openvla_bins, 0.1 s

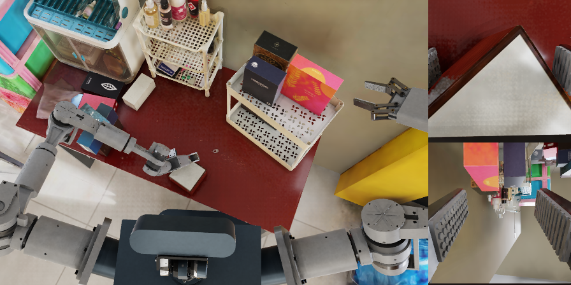R 400 -130 916, -73 -35 59, -58 76 -27, 54. L -111 75 1352, 25 -2 97, 90 -35 -25, 81. Camera 1334, 0 -33 -94

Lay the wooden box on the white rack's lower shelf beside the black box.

128 128 128 128 128 128 178 129 131 127 128 128 128 255
